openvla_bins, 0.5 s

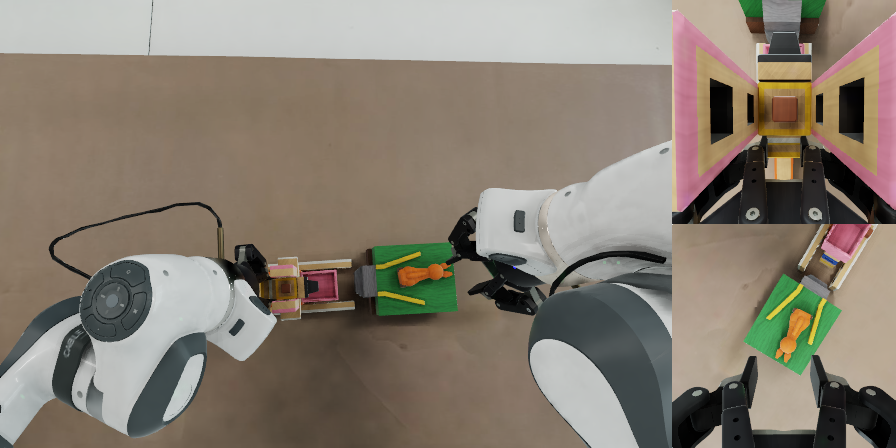R 176 67 587, -24 29 93, -57 -82 11, 47. L -110 107 705, 24 12 96, 7 99 -14, 32. Camera 864, 2 -15 -99

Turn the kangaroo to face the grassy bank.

128 128 128 128 128 128 134 137 127 128 128 128 128 0
